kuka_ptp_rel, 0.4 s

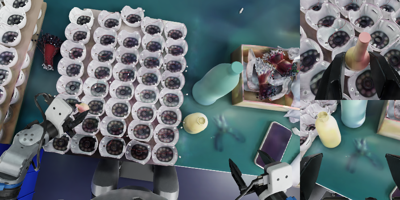R joints 22 -36 -69 -48 23 73 78, 161 -275 159, 75 32 -58, 37 -93 -3, 82. L joints 15 62 30 -40 -56 56 -24, 245 185 101, 66 -48 -58, -58 -82 2, 29. Camera 158 14 714, 22 -3 -98, 12 -99 6

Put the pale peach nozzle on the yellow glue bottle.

L: PTP_REL {A1 -15.48, A2 0.61, A3 -13.66, A4 -0.85, A5 -4.94, A6 4.14, A7 6.50}
L: GRIP(15.4)
